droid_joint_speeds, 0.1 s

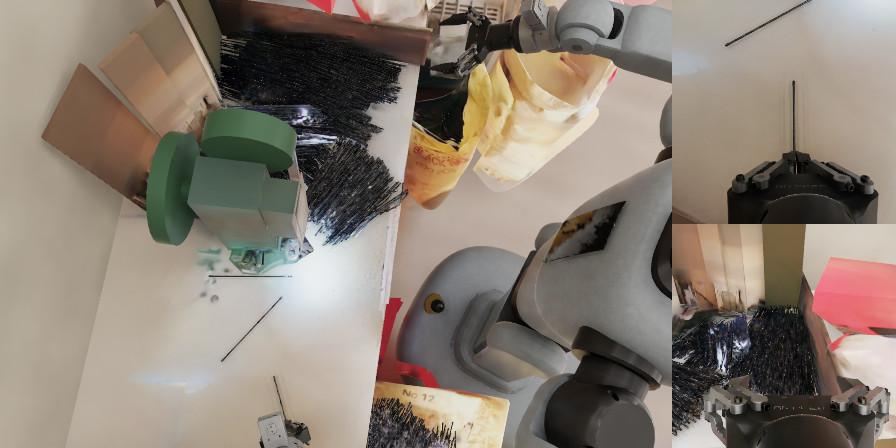R joints -107 40 55 124 48 -34 -6, 431 -349 217, 80 21 -56, 27 -96 1, 102. L joints 139 -2 -61 -99 -47 31 27, 327 449 36, 18 -17 -97, -69 -72 0, 3. Camera 287 314 1270, 12 -22 -97, -87 -49 0

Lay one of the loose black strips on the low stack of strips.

[0.00, 0.00, 0.00, 0.00, 0.00, 0.00, 0.00, 0.00, 0.04, 0.08, 0.06, 0.03, -0.09, -0.05, -0.08, 1.00]
